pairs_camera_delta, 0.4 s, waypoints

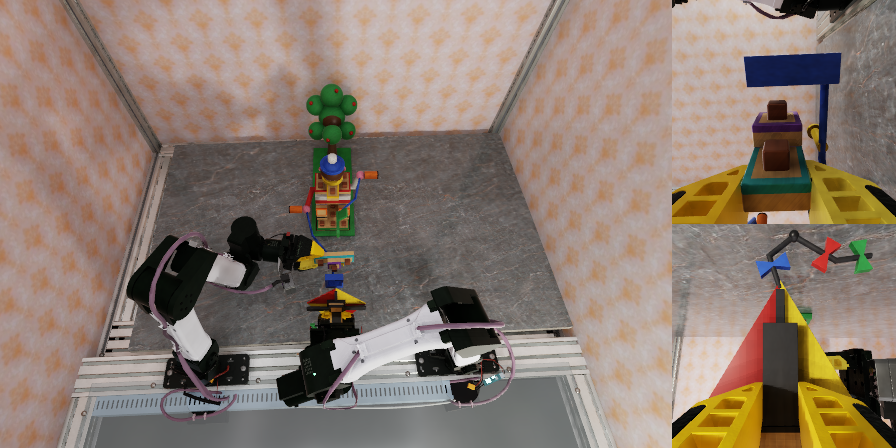R 1 204 812, 1 -39 92, -100 1 2, 20. L -40 77 886, 99 11 -6, 0 49 87, 31. Camera 956, 0 -52 -85

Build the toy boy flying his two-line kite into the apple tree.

R: position x=+0 y=+0 z=+0 rotation rx=+0.0 ry=+0.0 rz=+0.0 grip=-20 | L: position x=-3 y=+11 z=+1 rotation rx=-0.7 ry=-0.2 rz=+0.1 grip=-31
